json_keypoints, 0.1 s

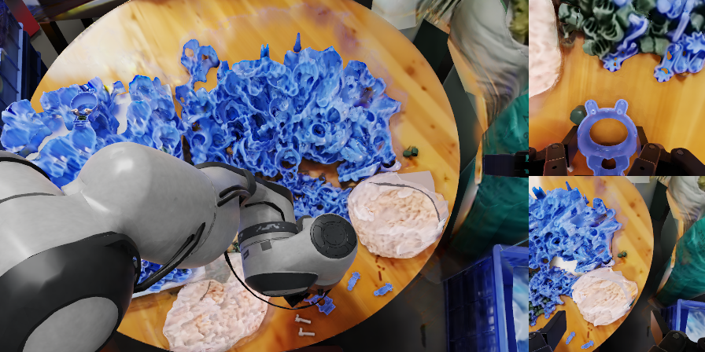R 353 -360 410, 48 2 -88, 0 -100 -2, 88. L 264 -87 22, 0 1 -100, 63 -77 -1, 61. Camera 73 18 965, 44 -2 -90, -4 -100 0
{"right": {"points": [295.4, -361.7, 514.7, 353.1, -305.6, 410.5, 353.4, -413.9, 408.6]}, "left": {"points": [264.4, -87.4, 141.5, 289.8, -118.0, 21.3, 238.5, -55.4, 21.8]}}

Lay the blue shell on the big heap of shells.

{"left": {"points": [263.5, -88.9, 141.5, 276.4, -104.8, 21.5, 251.1, -73.4, 21.4]}}
